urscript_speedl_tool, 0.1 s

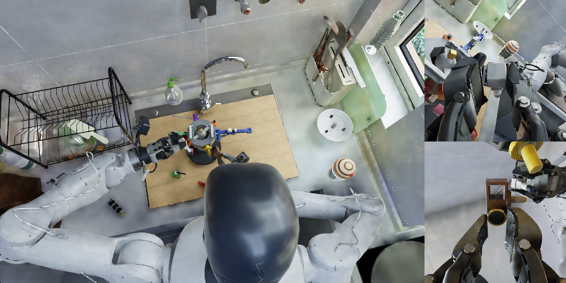R 18 1006 283, -72 -41 56, -69 44 -57, 19. L -114 941 319, 92 1 38, 30 -64 -70, 21. Camera 1243, -1 95 32, 100 1 0

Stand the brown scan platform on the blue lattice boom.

speedl(in_tool([-0.046, 0.085, 0.072, 0.42, -0.19, 0.34]), a=5) # right
rq_move(255) # right
speedl(in_tool([-0.006, -0.030, 0.107, -0.01, 0.05, -0.08]), a=5) # left
rq_move(255) # left
